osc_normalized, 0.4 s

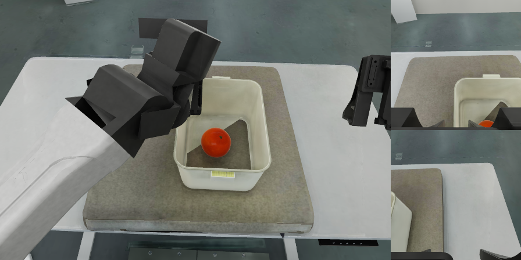R 336 -258 270, 73 -3 -68, -1 -100 2, 73. L 376 76 238, 84 4 -54, 4 -100 -1, 35. Camera 52 22 611, 56 4 -83, 8 -100 1

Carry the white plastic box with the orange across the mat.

[0.000, 0.000, 0.000, 0.000, 0.000, 0.000, -0.98, 0.004, 0.016, -0.235, 0.002, 0.003, 0.000, 0.15]
